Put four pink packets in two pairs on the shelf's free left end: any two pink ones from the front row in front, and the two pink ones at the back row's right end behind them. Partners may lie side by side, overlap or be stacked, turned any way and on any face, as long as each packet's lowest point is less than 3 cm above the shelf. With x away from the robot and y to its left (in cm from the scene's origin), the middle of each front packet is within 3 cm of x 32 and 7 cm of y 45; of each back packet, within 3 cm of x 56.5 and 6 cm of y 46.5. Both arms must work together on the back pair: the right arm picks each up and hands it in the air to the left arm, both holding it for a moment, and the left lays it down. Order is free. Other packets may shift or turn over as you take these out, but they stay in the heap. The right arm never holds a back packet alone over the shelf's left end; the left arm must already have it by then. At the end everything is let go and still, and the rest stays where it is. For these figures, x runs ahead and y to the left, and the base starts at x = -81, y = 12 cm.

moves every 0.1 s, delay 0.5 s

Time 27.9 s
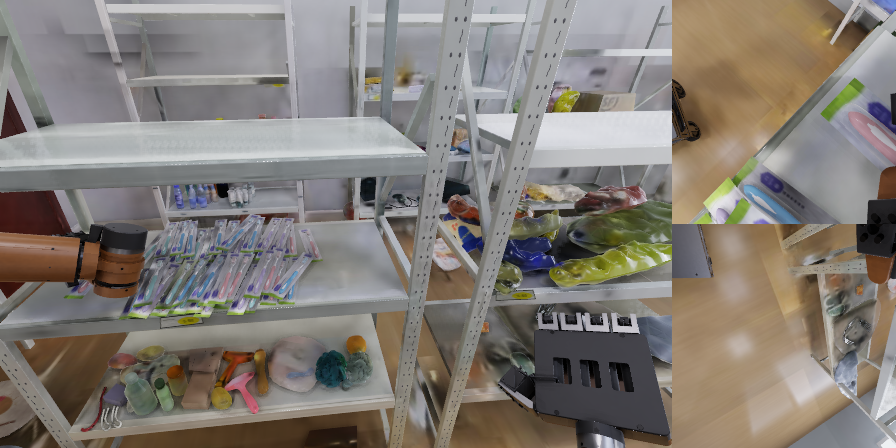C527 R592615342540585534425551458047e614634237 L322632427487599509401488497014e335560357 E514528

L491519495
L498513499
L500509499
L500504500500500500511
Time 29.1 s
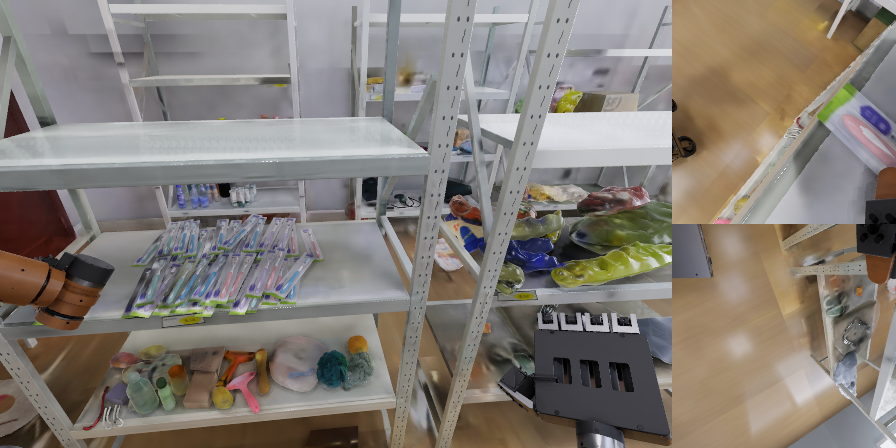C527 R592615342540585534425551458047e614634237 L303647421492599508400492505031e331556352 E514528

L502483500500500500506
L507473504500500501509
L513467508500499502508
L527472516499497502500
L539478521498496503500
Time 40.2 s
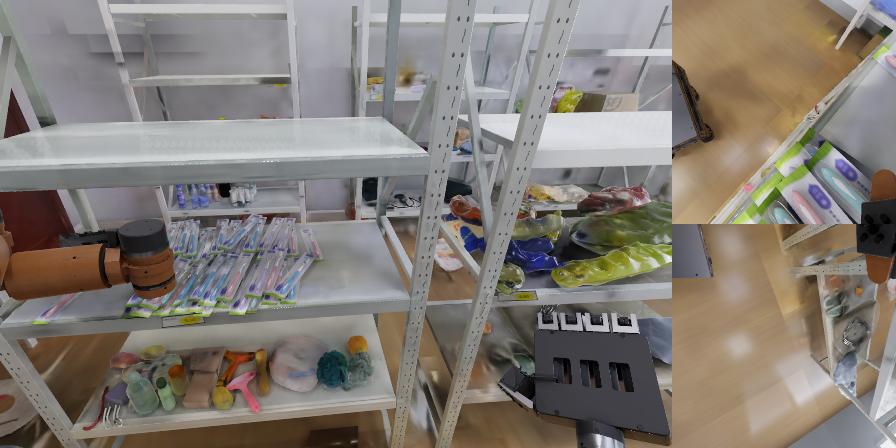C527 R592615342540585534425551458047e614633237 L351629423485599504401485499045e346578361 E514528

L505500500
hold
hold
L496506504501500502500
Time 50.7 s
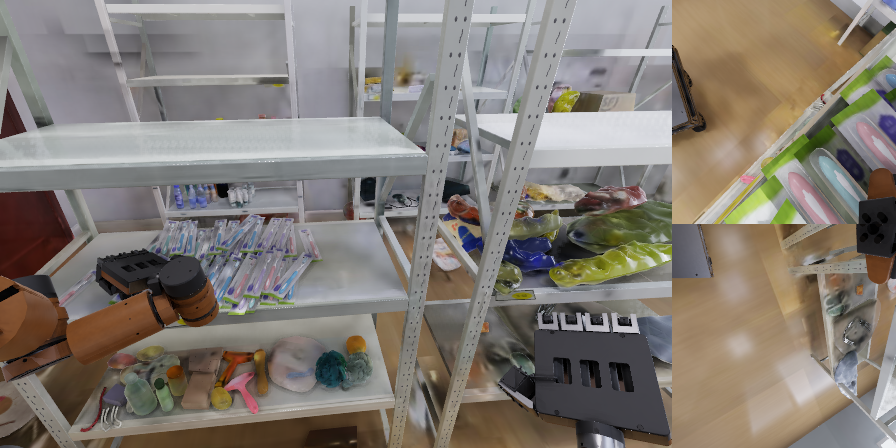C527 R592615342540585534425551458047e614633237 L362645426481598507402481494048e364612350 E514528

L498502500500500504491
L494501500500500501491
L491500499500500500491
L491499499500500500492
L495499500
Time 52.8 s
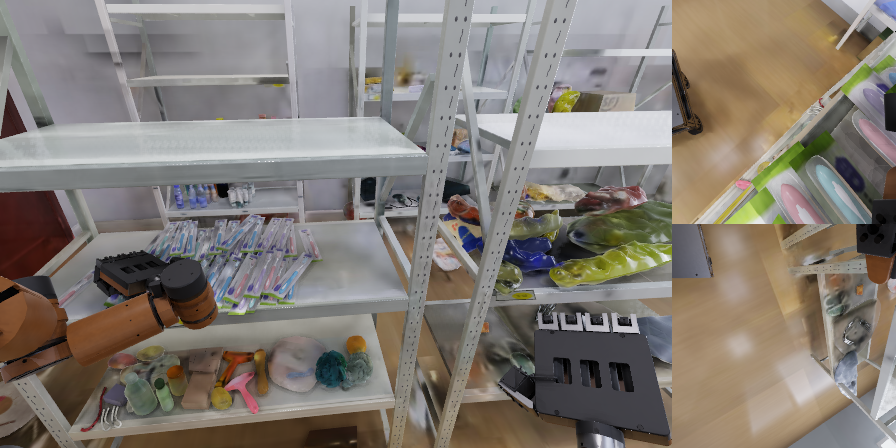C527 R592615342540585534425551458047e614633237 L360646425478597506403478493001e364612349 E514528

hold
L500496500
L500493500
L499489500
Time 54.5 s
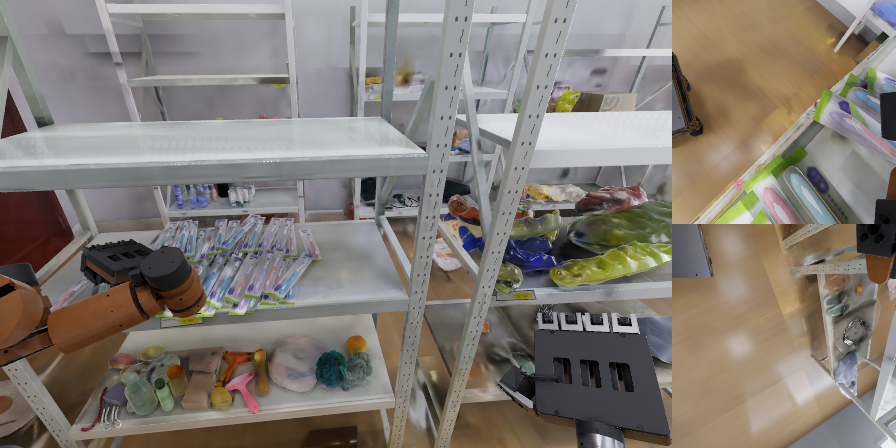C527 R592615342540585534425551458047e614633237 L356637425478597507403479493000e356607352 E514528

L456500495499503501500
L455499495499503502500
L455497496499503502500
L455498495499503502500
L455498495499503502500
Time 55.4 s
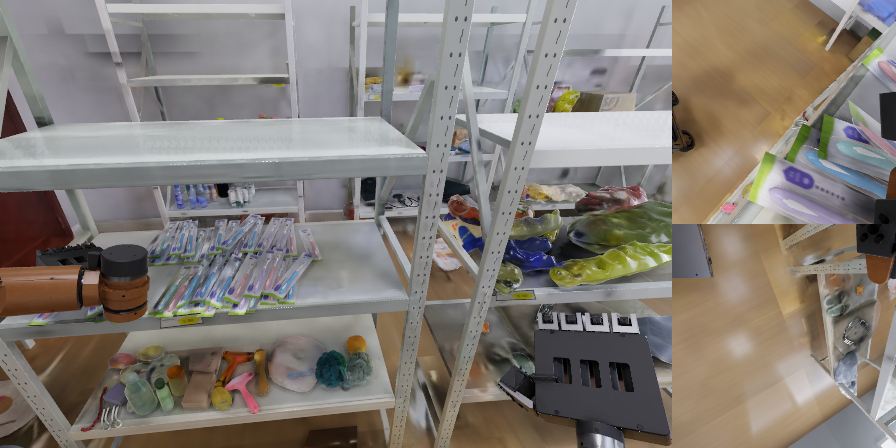C527 R592615342540585534425551458047e614633237 L328638422481598508402481501000e333576354 E514528

L474504497499502502500
L485508498
L491510498
L496512499
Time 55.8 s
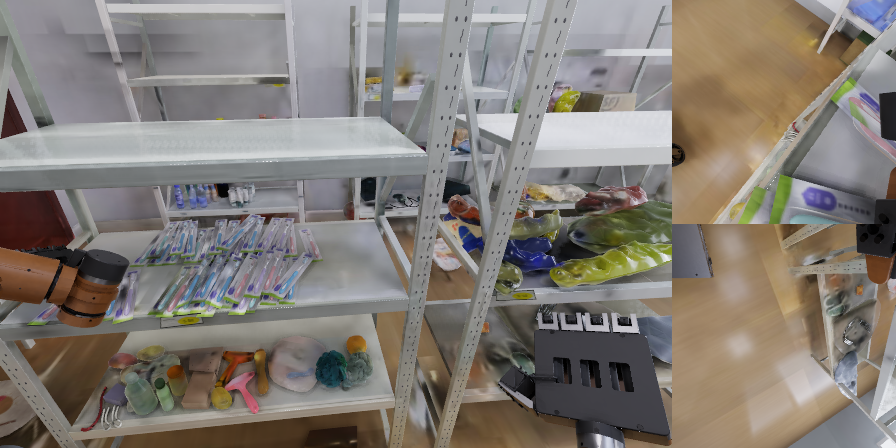C527 R592615342540585534425551458047e614633237 L310639420481598508402481506000e330559354 E514528

L498513499
L499510499
L499507499
L500504500500500500516
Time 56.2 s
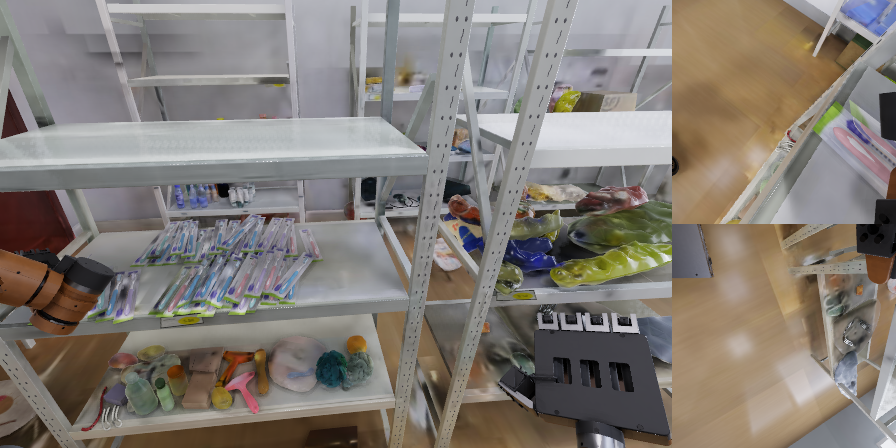C527 R592615342540585534425551458047e614633237 L300641419480598507403479508000e331555354 E514528

L500501500500500500516
L500500500500500500510
hold
hold
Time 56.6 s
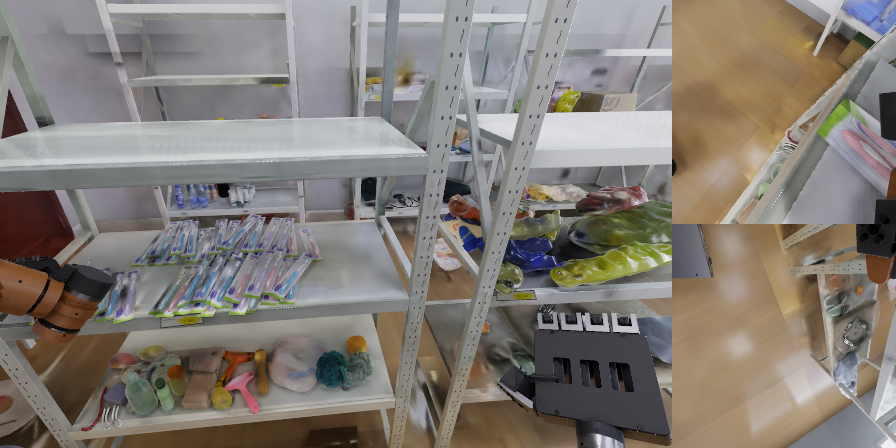C527 R592615342540585534425551458047e614633237 L299646419480598507402479508000e329559353 E514528

hold
hold
L501498500500500500515
L502496500500500500515
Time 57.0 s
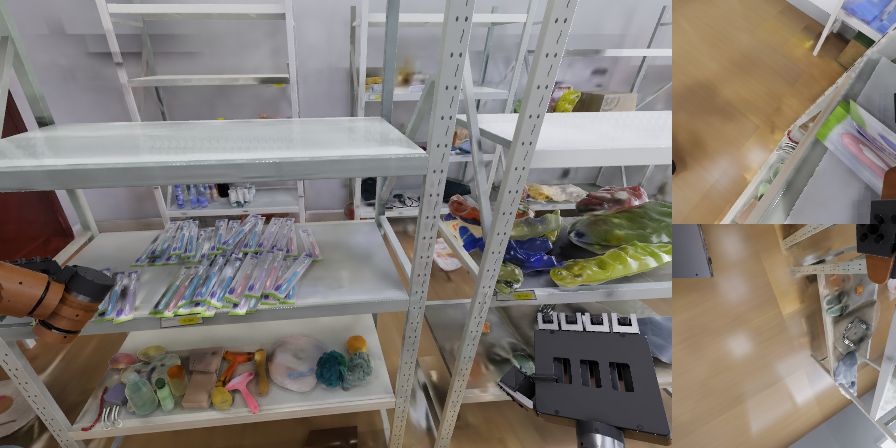C527 R592615342540585534425551458047e614633237 L299646419480598507403479508017e329560353 E514528

L503495500500500500518
L504495500500500500513
L507496501500500500516
L510497501500500500511
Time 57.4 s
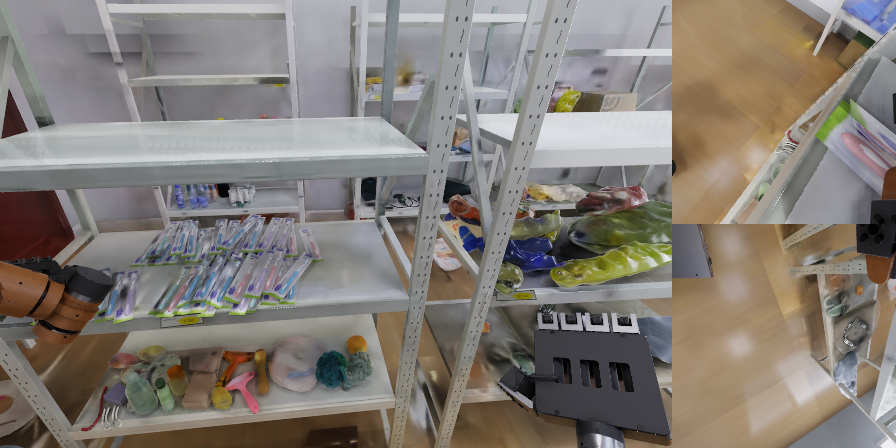C527 R592615342540585534425551458047e614633237 L300646419480598507403479508022e329560353 E514528

L512498500500500499515
L513498500500500499511
L513496501
L514494501
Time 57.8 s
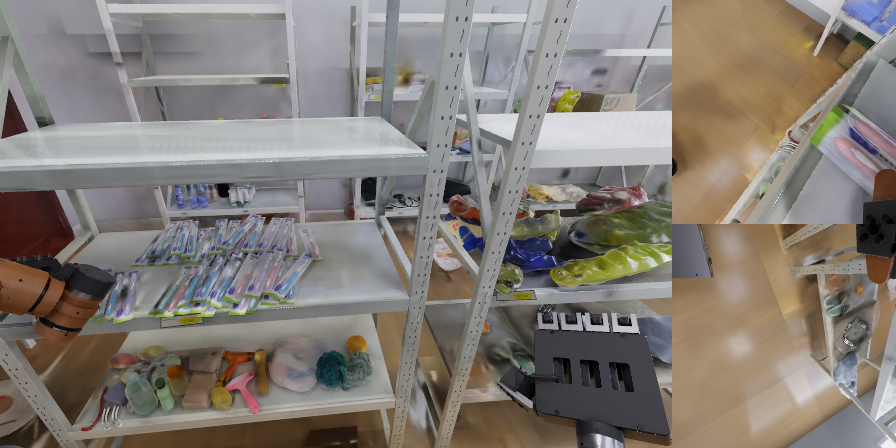C527 R592615342540585534425551458047e614633237 L301645419480598507403479508050e330559353 E514528

L511492500
L508491500
L504494501
L501498501
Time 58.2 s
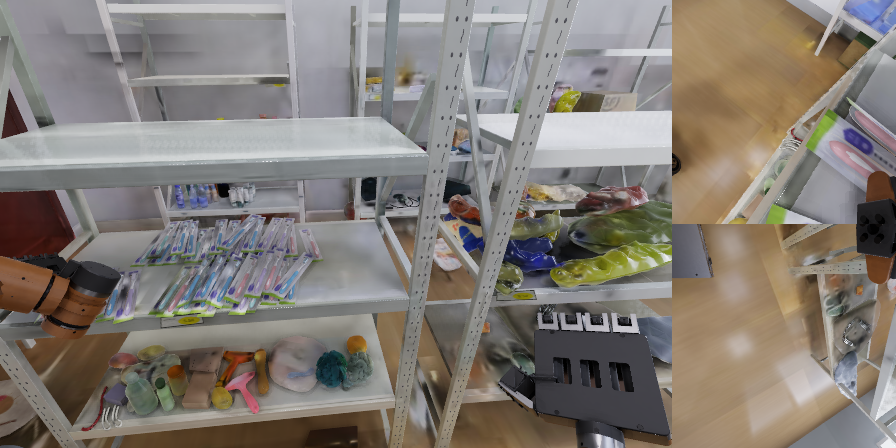C527 R592615342540585534425551458047e614633237 L306643419480598506402479508069e330559353 E514528

hold
hold
L501493500500500500493
L501487500500500500493
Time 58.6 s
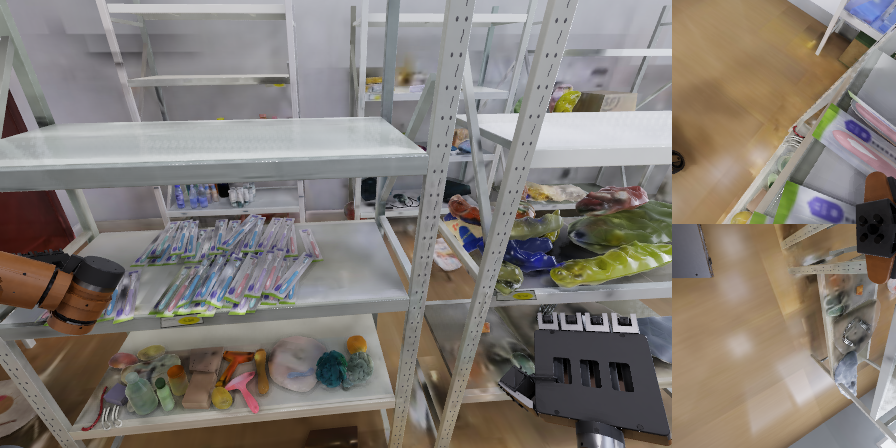C527 R592615342540585534425551458047e614633237 L310641419480598507402480508069e330558354 E514528

L509487506501498498493
L517489510501495495494
L525496515502492492500
L530501519502491490500
L532504519503491489493
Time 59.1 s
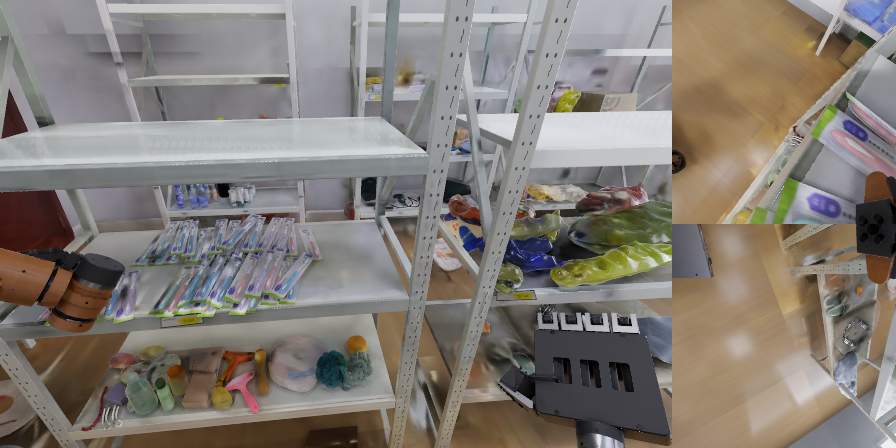C527 R592615342540585534425551458047e614633237 L310639419480598506402480508061e331557354 E514528

L531503518503490489493
L525503514502492491500
L520502511502495493500
L510501506501498496500e507506503
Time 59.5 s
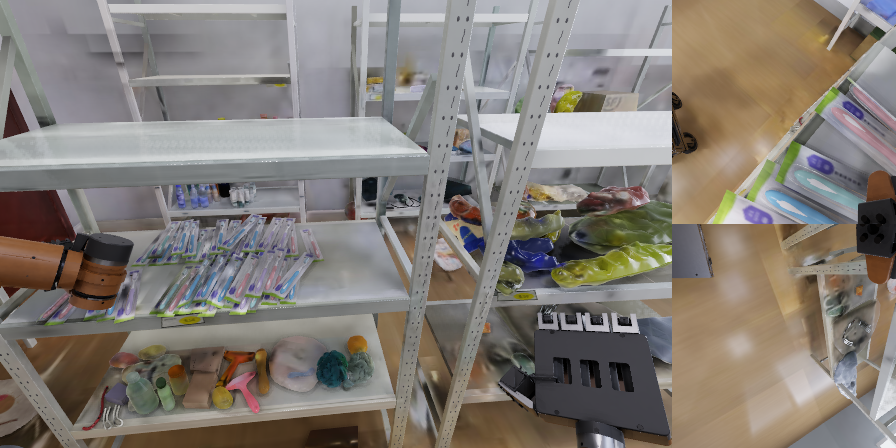C527 R592615342540585534425551458047e614633237 L318636424487599506401487499055e332559355 E514528

L503500502e503498502
hold
hold
hold
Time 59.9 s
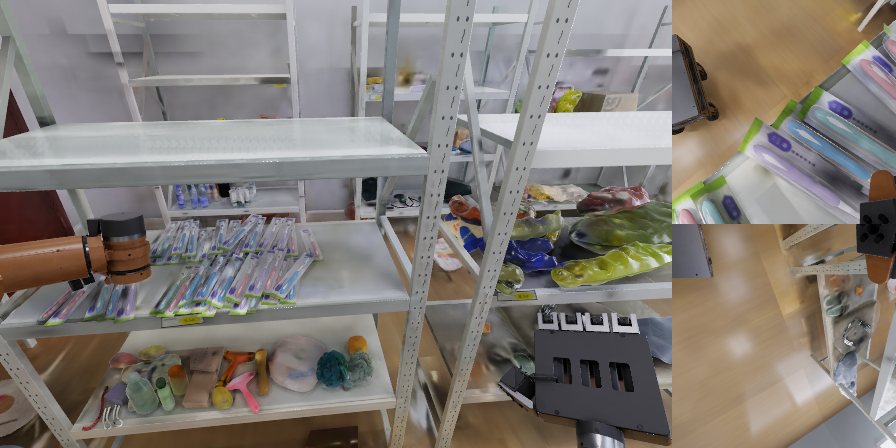C527 R592615342540585534425551458047e614633237 L329637430500600508401501486047e335573357 E514528

hold
L498508501500500496500
L497517502501500492500
L496518500500500495500
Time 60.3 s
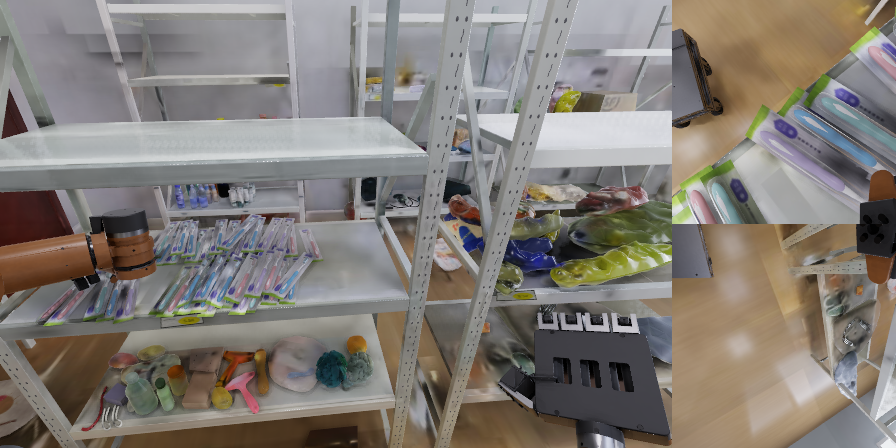C527 R592615342540585534425551458047e614633237 L331637431502600509401503485047e336574357 E514528

L497517499499500498500
L499513500
L500508500
L500504499
L500501499
hold
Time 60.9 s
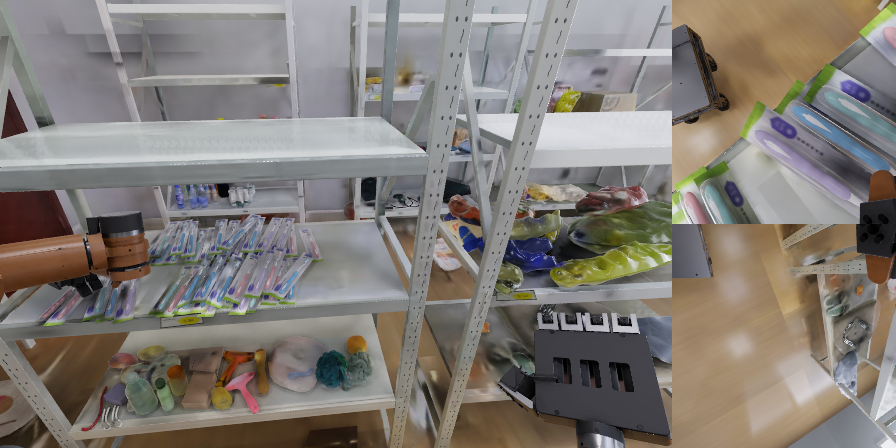C527 R592615342540585534425551458047e614633237 L330643432510599509402511485047e335573356 E514528

hold
L503500500500501500500
L507500501501503500500
L511500502501505500500
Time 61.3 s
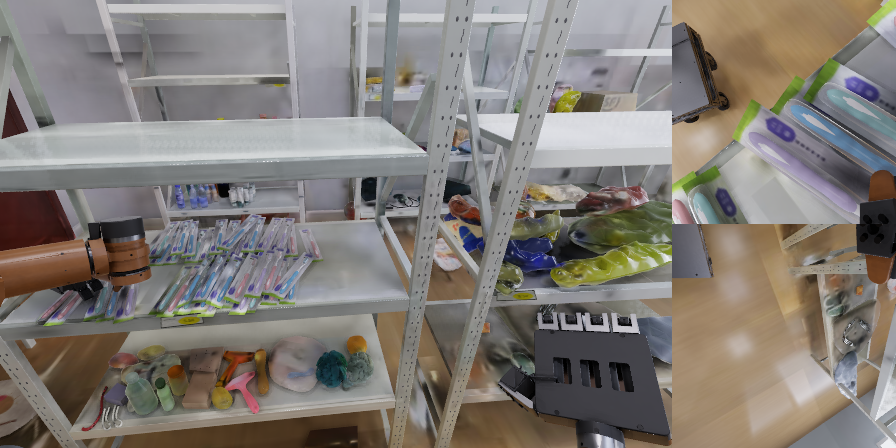C527 R592615342540585534425551458047e614633237 L330646432511599509402512485047e335576356 E514528

L514500502500506500500
L517500502500507500500
L518500503500508500500
L517500503500508500500
L517500503500508500500
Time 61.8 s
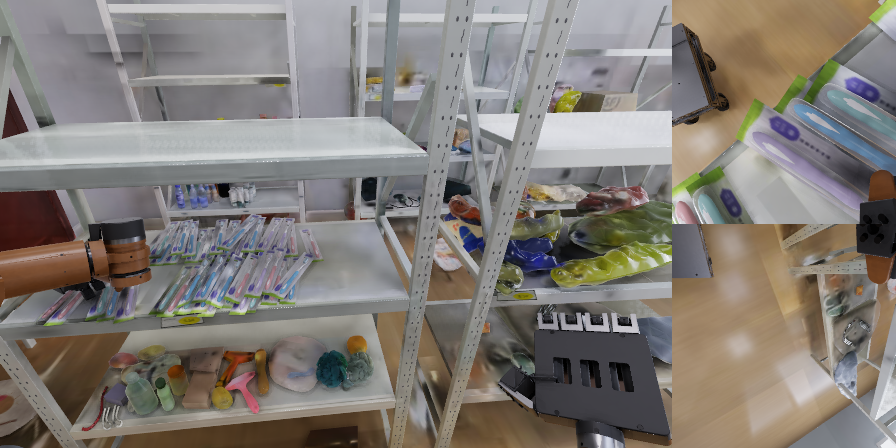C527 R592615342540585534425551458047e614633237 L332646432511599510401512488047e335576356 E514528

L517500503499508500500
L517500502499508500500e501493502
L517500503500507500500
L516499503500507500500
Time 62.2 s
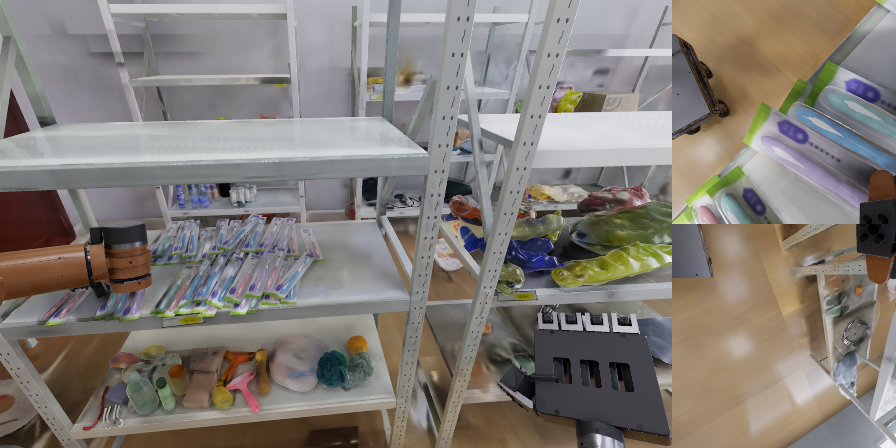C527 R592615342540585534425551458047e614633237 L339646433512599509401512499047e335575356 E514528

L512500502500505499500
L508500501500504500500
L504494500
L499488500
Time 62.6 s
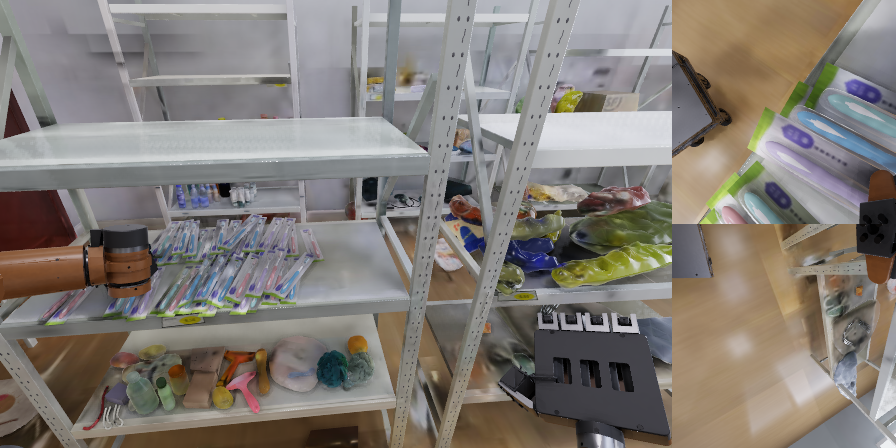C527 R592615342540585534425551458047e614633237 L347647434513599506401512511047e335574356 E514528

L495482500
L494479500
L492481501500500505500
L490484501499500510500
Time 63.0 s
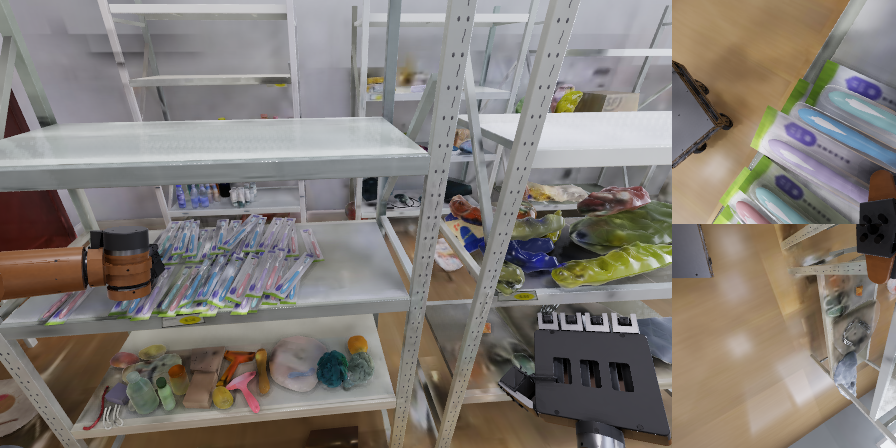C527 R592615342540585534425551458047e614633237 L351646435513599505402512518047e335572356 E514528

L496492500499500506500
L500498501
hold
hold
